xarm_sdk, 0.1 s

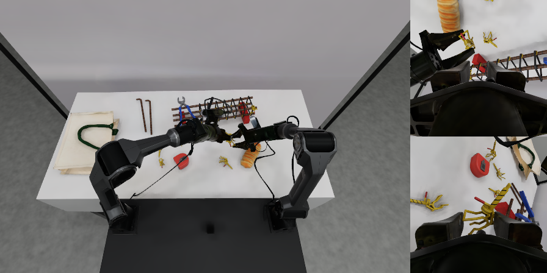R 315 -139 155, 12 78 -62, 49 49 72, 42. L 296 -69 243, 42 -41 -81, 41 88 -23, 26. Camera -161 3 1003, 51 -1 -86, -1 -100 1
right.set_servo_cartesian([315.2, -138.9, 154.9, 130.8, -19.1, 155.7])
right.set_gripper_position(361)
left.set_servo_cartesian([295.6, -69.0, 242.5, -164.1, 32.4, 163.6])
left.set_gripper_position(219)

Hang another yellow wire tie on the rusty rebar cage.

right.set_servo_cartesian([314.8, -141.4, 161.7, 129.0, -21.4, 153.9])
right.set_gripper_position(306)
left.set_servo_cartesian([292.8, -84.9, 233.7, -163.5, 32.7, 163.5])
left.set_gripper_position(212)
